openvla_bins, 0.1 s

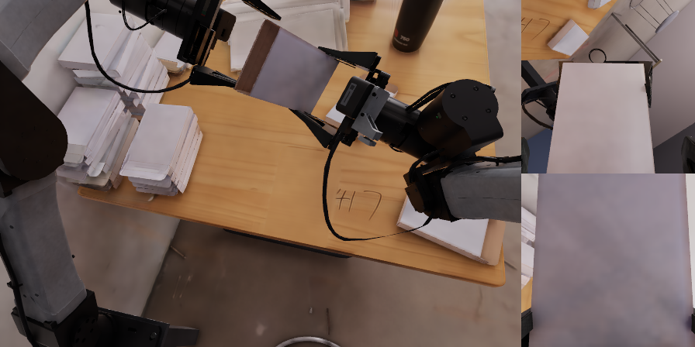R 73 -127 445, -87 -48 15, 40 -84 -36, 86. L -8 -167 433, 90 41 15, 43 -83 -35, 97. Camera 546, -10 -46 -88

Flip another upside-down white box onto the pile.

127 128 127 128 128 128 216 129 129 127 129 128 128 255
